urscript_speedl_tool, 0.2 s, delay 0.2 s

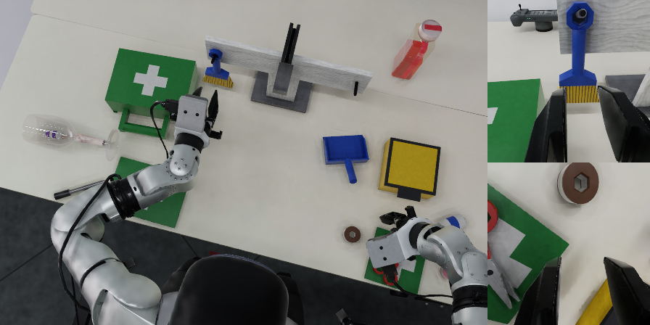R 271 891 110, -27 92 27, -35 -36 87, 30. L -68 815 347, 25 24 94, 97 -1 -26, 23. Camera 940, 0 97 26, 100 0 0

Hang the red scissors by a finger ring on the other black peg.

speedl(in_tool([0.011, -0.097, -0.034, 0.66, 0.21, -0.41]), a=5) # right
rq_move(157) # right
speedl(in_tool([0.000, 0.000, 0.000, 0.00, 0.00, 0.00]), a=5) # left
rq_move(182) # left
